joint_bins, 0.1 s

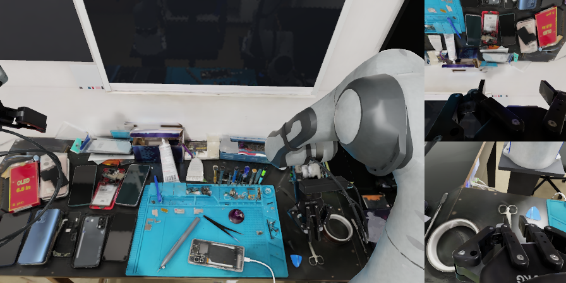R joints 1 22 -2 -134 -8 105 -5, 280 -348 44, -76 -12 -63, -17 99 1, 23. L joints 1 -62 7 -159 5 126 6, 357 358 400, 49 2 -87, 0 100 2, 88. Camera -51 -39 827, 66 -1 -75, 1 -100 2

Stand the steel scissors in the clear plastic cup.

128 130 128 129 128 129 128 65 128 128 128 128 128 128 128 255
